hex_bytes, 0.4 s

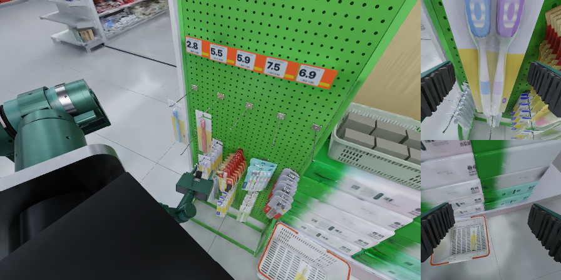R 732 765 30, 50 67 55, 73 2 -69, 80. L -28 857 564, 32 29 90, 94 -1 -33, 80. Base. Head 42 48. Camera 1601, 0 74 67, 100 -1 0

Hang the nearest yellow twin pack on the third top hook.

8008008008008008000008287F586780D7FF817113800800800800800
